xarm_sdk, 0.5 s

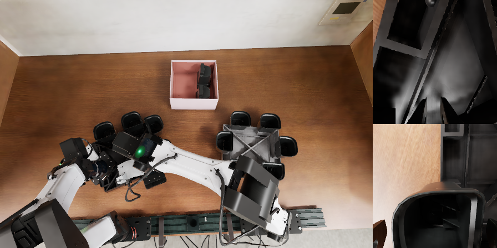R 181 149 83, -7 14 -99, 93 36 -2, 85. L 217 302 19, 25 -16 -95, 66 -69 29, 12. Camera 66 22 794, 37 -1 -93, -4 -100 -1
right.set_servo_cartesian([180.5, 149.1, 82.6, -178.9, -9.1, 110.7])
right.set_gripper_position(755)
left.set_servo_cartesian([217.2, 301.7, 18.6, 163.1, -4.2, 45.0])
left.set_gripper_position(110)

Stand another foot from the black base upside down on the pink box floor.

right.set_servo_cartesian([181.7, 149.9, 84.6, -179.4, -9.3, 110.8])
right.set_gripper_position(514)
left.set_servo_cartesian([193.1, 297.5, 1.5, 166.9, -0.6, 44.4])
left.set_gripper_position(112)
